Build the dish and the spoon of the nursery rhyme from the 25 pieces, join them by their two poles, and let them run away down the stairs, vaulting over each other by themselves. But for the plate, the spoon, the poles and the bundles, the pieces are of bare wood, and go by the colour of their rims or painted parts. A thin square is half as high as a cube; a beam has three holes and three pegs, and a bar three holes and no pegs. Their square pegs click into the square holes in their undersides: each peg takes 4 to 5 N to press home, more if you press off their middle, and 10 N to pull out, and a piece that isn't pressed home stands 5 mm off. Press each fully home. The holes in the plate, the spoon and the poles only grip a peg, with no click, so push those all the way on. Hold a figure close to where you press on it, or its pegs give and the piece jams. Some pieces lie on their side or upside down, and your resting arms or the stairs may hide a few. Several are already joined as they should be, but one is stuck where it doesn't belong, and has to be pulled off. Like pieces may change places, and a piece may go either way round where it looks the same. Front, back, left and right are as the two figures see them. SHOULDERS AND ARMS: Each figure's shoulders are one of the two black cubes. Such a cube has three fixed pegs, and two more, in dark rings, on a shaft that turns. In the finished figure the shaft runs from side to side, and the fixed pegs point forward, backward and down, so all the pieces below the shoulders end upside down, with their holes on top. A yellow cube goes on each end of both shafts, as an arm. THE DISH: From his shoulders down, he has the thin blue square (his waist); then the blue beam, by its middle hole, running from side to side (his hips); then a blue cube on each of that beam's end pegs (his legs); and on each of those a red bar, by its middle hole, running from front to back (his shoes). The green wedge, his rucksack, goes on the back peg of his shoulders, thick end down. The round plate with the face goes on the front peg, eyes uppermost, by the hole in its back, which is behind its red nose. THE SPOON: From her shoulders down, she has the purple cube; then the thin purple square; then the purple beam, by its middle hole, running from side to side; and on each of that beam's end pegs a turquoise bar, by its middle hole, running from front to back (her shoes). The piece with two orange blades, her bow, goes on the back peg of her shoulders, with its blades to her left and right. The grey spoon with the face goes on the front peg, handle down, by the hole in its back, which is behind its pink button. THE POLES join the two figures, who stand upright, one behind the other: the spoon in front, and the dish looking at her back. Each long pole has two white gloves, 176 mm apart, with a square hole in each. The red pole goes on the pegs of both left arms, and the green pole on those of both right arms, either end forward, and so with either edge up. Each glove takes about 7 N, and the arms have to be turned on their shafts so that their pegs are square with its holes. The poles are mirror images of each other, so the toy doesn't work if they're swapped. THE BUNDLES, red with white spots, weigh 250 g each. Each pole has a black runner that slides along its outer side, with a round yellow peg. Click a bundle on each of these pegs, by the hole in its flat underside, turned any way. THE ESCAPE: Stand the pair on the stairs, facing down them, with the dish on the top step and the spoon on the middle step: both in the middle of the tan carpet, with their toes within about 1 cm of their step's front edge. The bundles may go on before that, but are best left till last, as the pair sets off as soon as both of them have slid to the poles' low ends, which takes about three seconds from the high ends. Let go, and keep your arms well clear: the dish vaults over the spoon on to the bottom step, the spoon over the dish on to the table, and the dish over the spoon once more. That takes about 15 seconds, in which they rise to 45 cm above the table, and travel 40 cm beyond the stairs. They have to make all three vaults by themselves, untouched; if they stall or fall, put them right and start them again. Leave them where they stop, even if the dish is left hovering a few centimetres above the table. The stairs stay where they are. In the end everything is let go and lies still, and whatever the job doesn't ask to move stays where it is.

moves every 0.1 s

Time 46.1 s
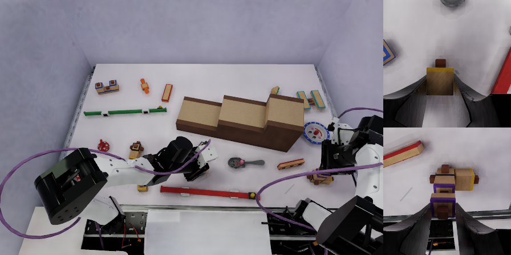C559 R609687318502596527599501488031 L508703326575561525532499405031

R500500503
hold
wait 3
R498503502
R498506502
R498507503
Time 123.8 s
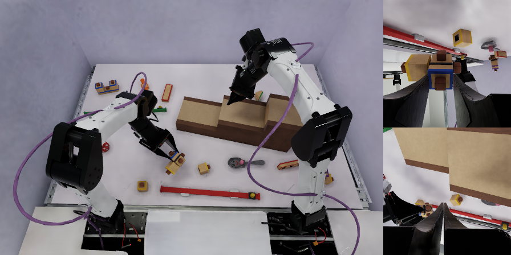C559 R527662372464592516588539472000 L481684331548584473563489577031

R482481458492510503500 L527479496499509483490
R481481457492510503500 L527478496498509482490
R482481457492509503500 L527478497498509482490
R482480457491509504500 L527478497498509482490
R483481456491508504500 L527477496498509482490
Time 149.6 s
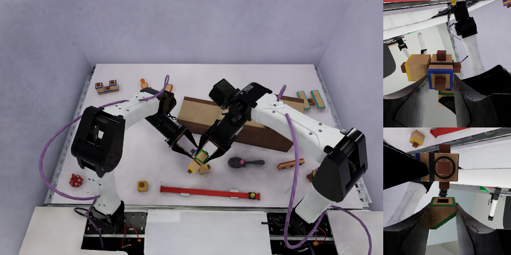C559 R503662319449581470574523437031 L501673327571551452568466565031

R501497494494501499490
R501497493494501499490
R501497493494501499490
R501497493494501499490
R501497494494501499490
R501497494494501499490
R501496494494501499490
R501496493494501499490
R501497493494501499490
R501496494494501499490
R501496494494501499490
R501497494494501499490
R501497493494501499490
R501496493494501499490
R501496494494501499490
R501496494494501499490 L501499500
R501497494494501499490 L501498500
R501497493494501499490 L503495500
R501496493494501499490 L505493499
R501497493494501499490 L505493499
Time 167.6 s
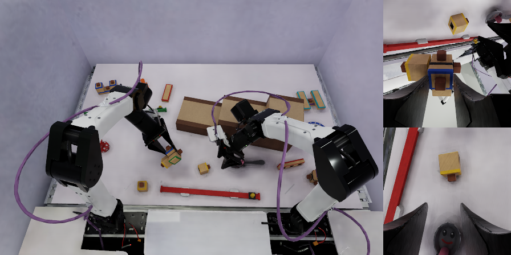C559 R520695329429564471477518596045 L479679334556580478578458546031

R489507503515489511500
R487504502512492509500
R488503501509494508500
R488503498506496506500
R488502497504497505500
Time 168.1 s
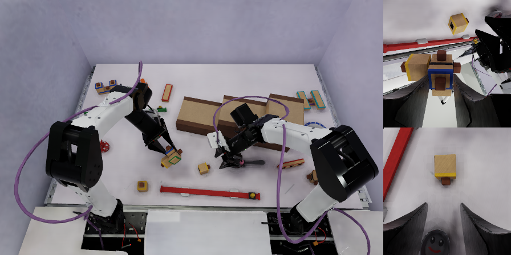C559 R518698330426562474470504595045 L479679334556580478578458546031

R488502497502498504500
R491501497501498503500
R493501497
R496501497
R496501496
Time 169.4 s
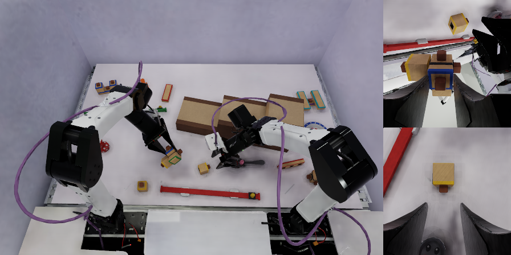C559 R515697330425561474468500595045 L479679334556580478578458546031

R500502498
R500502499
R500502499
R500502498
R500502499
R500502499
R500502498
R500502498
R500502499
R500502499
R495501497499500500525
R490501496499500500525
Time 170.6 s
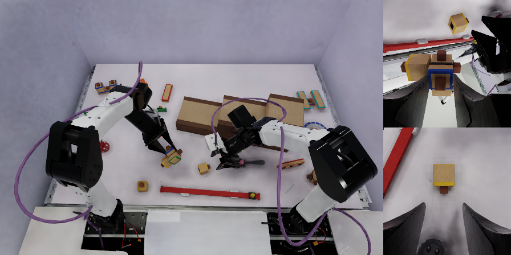C559 R514697329425561474468501595060 L479679334556580478578458546031

R490502496499500500518
R493503498
R492508499
R489513497
R490513497
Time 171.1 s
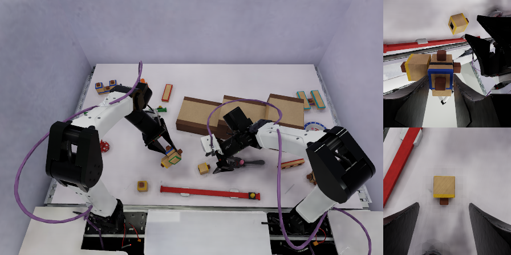C559 R510698327424559473466500594069 L479679334556580478578458546031

R489515497
R491514500
R491514501
R493514501500502497500
R494513503501502497500
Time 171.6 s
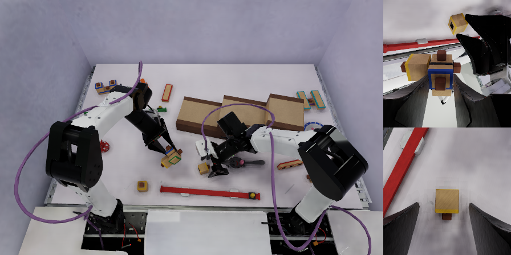C559 R506701325424558471465502594069 L479679334556580478578458546031

R495513504501502497500
R495512504502502497500
R495512504502503497500
R495512504502503497500
R498511504502503497500
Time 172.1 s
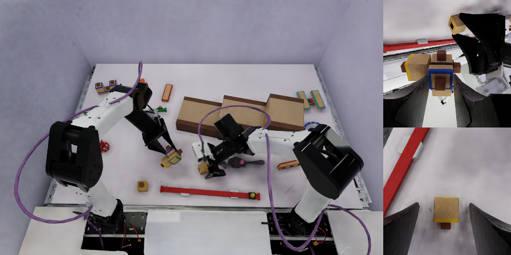C559 R504702324424558471465502594069 L479679334556580478578458546031

R500511505502503497500
R502510506501503497500
R502509506501503497500
R502509506501502496500
R502509505502502496500
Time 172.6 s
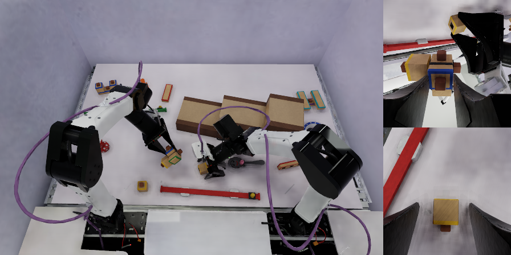C559 R503703324424558471466502594069 L479679334556580478578458546031

R502508506502502497500
R502508506502502497500
R502507506502502497500
R502507506502502497500
R502507505502502497500
R502507506502502497500
R502507506502502497500
R502507506502502497500
R502507505502502497500
R502508506502502497500
R502507505502502497500
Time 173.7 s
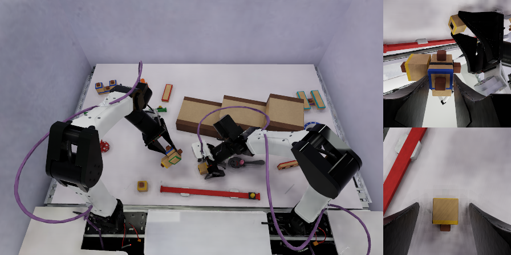C559 R504703325424559471466502594069 L479679334556580478578458546031

R502506504501502497500
R501506504501502498500
R501505504
R501505504
R502506504
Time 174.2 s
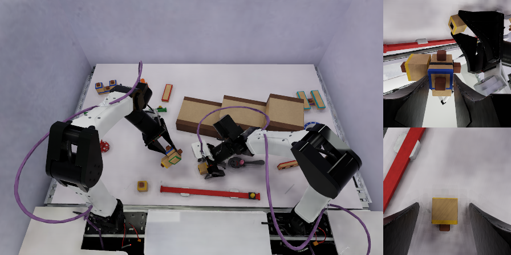C559 R504703325424559472466502594069 L479679334556580478578458546031

R502506504
R502506504
R502505504
R502506503
R501505503
R501504503
R502504503
R502504503
R502504503
R502504503
R502504503
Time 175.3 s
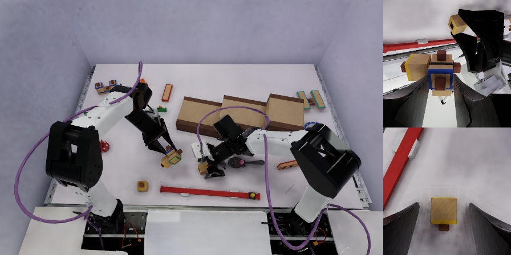C559 R504704325424559472467502594069 L479679334556580478578458546031

R501504502
R501502502
hold
hold
hold
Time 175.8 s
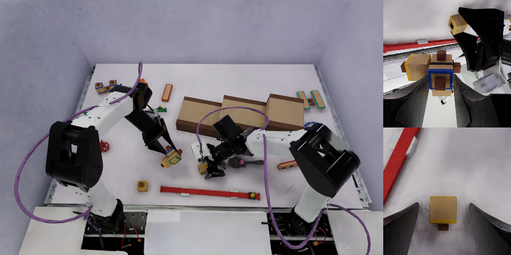C559 R504704325425560473467502594069 L479679334556580478578458546031

R500500500500500500460
R500500500500500500460
R500500500500500500460
R500500500500500500468
R500500500500500500469
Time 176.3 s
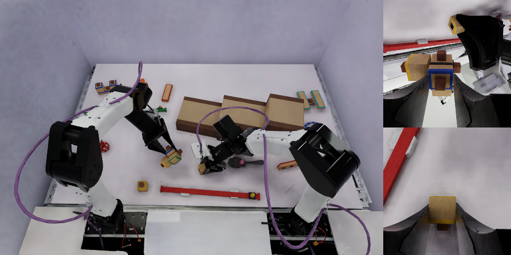C559 R504705325425560473467502594031 L479679334556580478578458546031

R500500500500500500469
R500500500500500500469
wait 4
R500497500 L500497494501500501490
R500493500 L500495489
R500484500 L499491477501499503490
R500476500501499499490 L498487465502499504490
R505467499506498498490 L499492452501502504490
R508458500512496497490 L502499446499507503490
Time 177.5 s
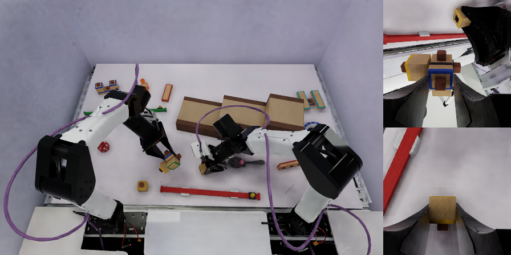C559 R505702325427562473468503595031 L478676326555582481579457543031

R508459501514495498490 L502506453496508503490
R512458494517492495490 L506513460492511501490
R517461488518490492490 L510516467491514498490
R523460481518489490490 L517513473488514495490
R525455480518489491490 L523511477485513493490
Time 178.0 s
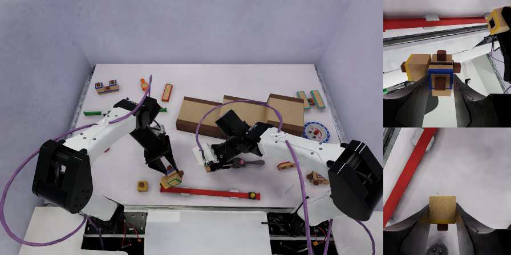C559 R510688322433572479459488590031 L481679315550580468585461535031

R525457482517491492490 L525506482485509492490
R527459486516492492490 L531497488485506490490
R528464489516493492490 L534489494486503489490
R527467492515494492490 L535486497486501490490
R521473495512495494490 L527487496488500492490
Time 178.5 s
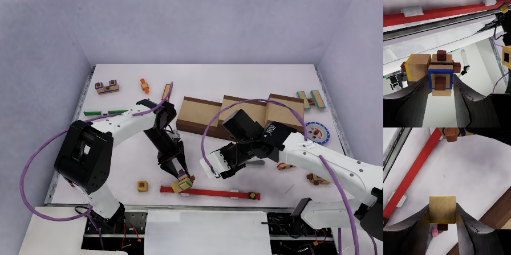C559 R517676317441580488450476583031 L491681312552571452585461534031

R513479494510496495490 L524487495488498494490
R507485494508496496490 L521487495488498495490
R503487493507497497490 L521488496488498496490
R501486494507497499490 L519489495488498496490
R500484497507498500490 L516490495489498497490
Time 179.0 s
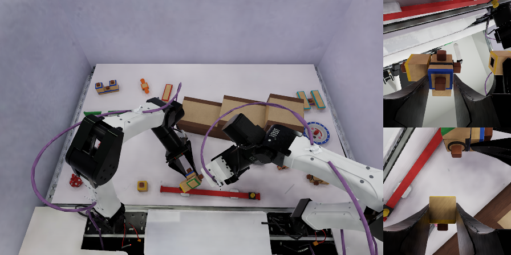C559 R519674314446584491446474580031 L497680313554565447584461538031

R497485497506499501490 L514489495491498497490
R495487497504499501490 L513489496492499497490
R493490496503500502490 L513489496493499498490
R492490498503501502490 L512490496493499498490
R493490499503501502490 L509491495493499498490
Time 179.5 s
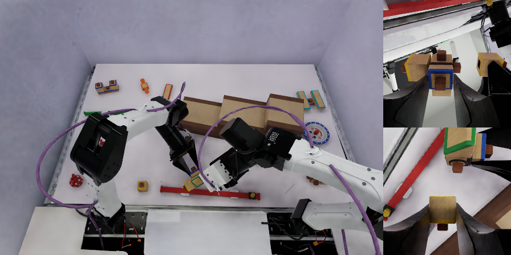C559 R518674312448585492444473578031 L500679314555563445583461539031

R494489502503501503490 L506492494494499498490
R495489503503501503490 L505493494494499498490
R495489503503500503490 L504493494494499499490
R495489503502500503490 L504493494494499499490
R494489503502500504490 L504493494494499498490
R494489503502500504490 L504493494495499498490
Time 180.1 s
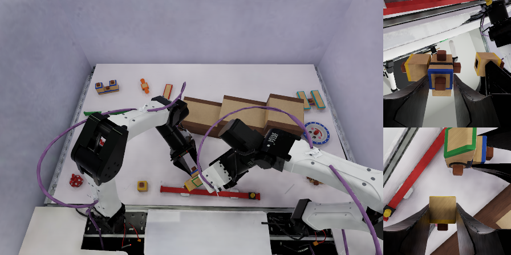C559 R518674312448585492444473578031 L501678314555563445583461540031

R494489503502500504490 L504493494495499498490
R495489503502500504490 L504494494495499498490
R495489503502500503490 L504494494495499498490
R495489502502500503490 L504494494495499498490
R495489502502500503490 L504494494495499498490
R496490502502500503490 L504494494495499498490
R496490502502500503490 L504494494495500499490
R496490502502500503490 L502496495496500499490
R496490502502500503490 L501498496
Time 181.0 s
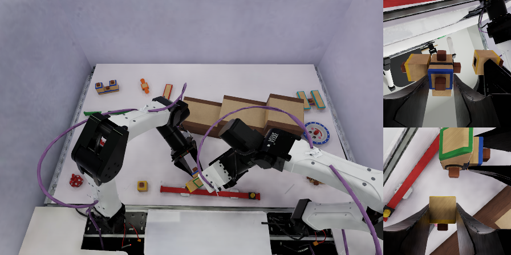C559 R518674312448585493444472578031 L502677312557560443582461541031

R496490502502500503490
R496491502502500503490
R497493501
R498495501
R499497500
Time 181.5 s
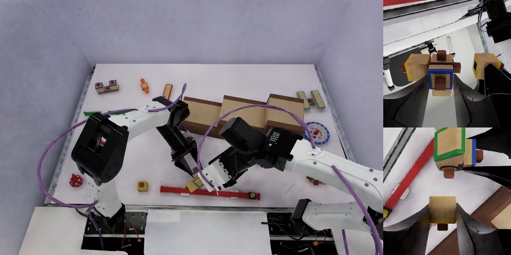C559 R517672313446584494445470578031 L502676312557559443582462542031

R499498500
R499498500
R499498500
R499498500
R499498500
R499498500
R499498500
R499498500
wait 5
R500501500
R498502500
R496503500
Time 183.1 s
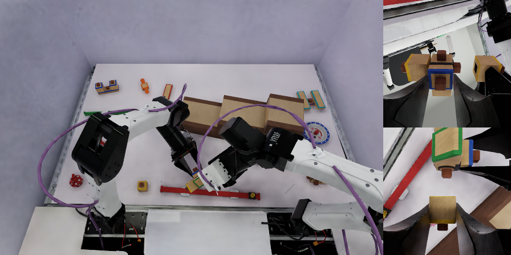C559 R517671313445583494445469578031 L502677312557559443582462542031

R494504500
R493506500
R493507501
R494508501
R495509501
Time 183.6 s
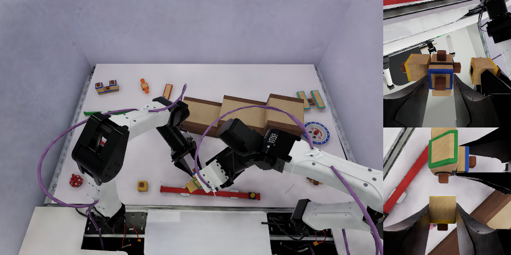C559 R514671313444583495445468577031 L502677312557559443582462542031

R495508500
R495508499
R495509499
R495509499
R496509499
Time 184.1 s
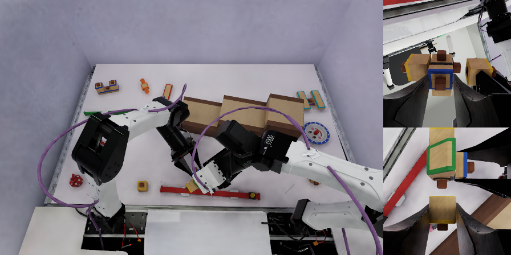C559 R513672312444583495445468577031 L502677312557559443582462542031

R497509499
R498508499
R498509500
R499509500499501497490
R500509500499501497490
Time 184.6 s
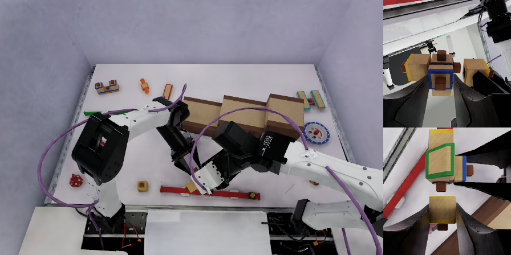C559 R512672312444583495446468577031 L502677312557559443582462542031

R500508500
R500508501
R500508501
R500507501
R500507501
R500507501
R500508501
R500507501
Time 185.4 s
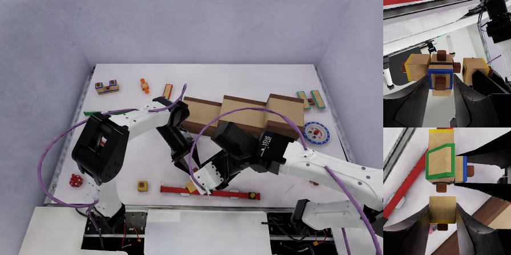C559 R512673312445583495446468578031 L502677312557559443582462542031

R500506500
R501505500
R501504500
R501504500
R501504500
R501504500
R501504500
R501504500
R501504500
R501504500
R501503500
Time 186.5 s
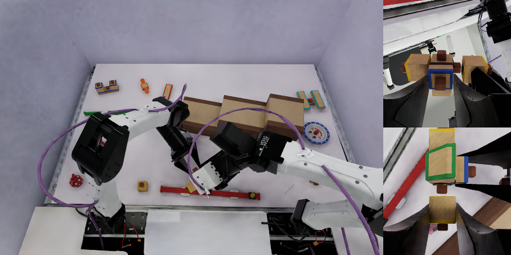C559 R512673312445584495445469578031 L502677312557559443582462542031

R501502500
R501502500
R501502500
R501502500
R501502500
R501502500
R501502500
R501502500
R501502500
hold
R501501499
R501501498
R501501498
R501501498
R501501498
R501501498
R500501498
R500501498
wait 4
L502498502
L504497503
L506496505
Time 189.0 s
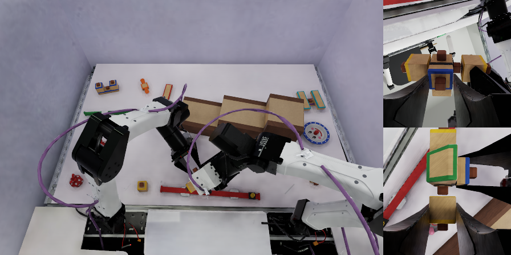C559 R511674312446584495445470578031 L502677312556559442583462542031

L506496505
L505495505
L504495505
L504495505
L504495505
L504495505
L504495505
L503495505
L503495505
